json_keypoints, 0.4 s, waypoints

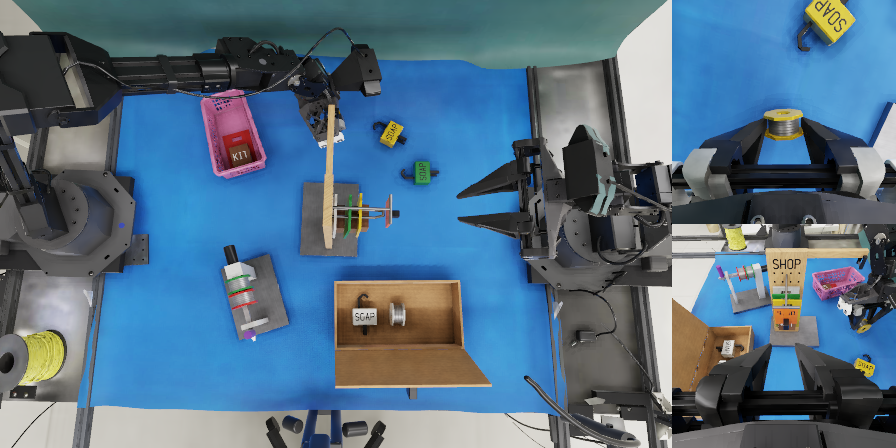R -3 -197 247, -1 90 -43, 100 1 0, 25. L 219 -7 40, 8 -30 -95, -96 -27 1, 38. Camera -132 -15 771, 19 0 -98, 2 -100 1
{"right": {"points": [-1.1, -304.9, 299.2, -25.2, -197.0, 247.3, 20.1, -196.4, 247.3]}, "left": {"points": [209.2, 29.1, 154.1, 190.8, -14.7, 40.3, 246.2, 0.6, 39.9]}}

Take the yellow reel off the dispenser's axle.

{"right": {"points": [-1.1, -305.0, 298.9, -24.5, -197.1, 247.0, 19.3, -196.5, 247.0]}, "left": {"points": [209.0, 29.0, 162.5, 196.5, -17.0, 49.9, 241.7, -4.7, 49.7]}}
